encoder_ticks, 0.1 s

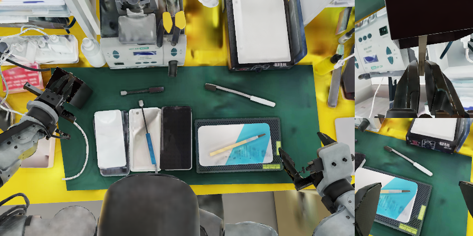R joints 11 -37 -68 -49 15 74 83, 171 -277 183, 74 32 -59, 38 -93 -4, 82. L joints -77 108 -102 -26 103 11 -5, 300 214 128, 81 -30 -50, 43 88 18, 7. Camera 134 -5 854, 12 -3 -99, 3 -100 3
2171,1630,1273,1486,2222,2890,2997,82,1166,3281,888,1752,3219,2171,1991,7

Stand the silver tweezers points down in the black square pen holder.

2171,1630,1273,1486,2222,2890,2997,82,1183,3263,872,1761,3229,2201,1972,0
